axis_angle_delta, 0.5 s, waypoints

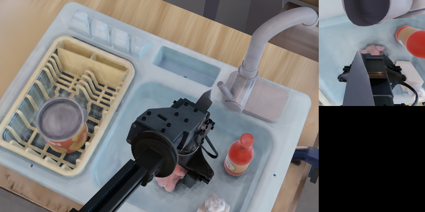R 296 -37 15, -7 1 -100, -16 -99 0, 37. Camera 97 -110 708, 36 18 -92, 45 -89 0

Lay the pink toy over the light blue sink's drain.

position: 0.0 0.0 -0.1; rotation: 0.07 -0.06 1.00 0.6; gripper: 5.1
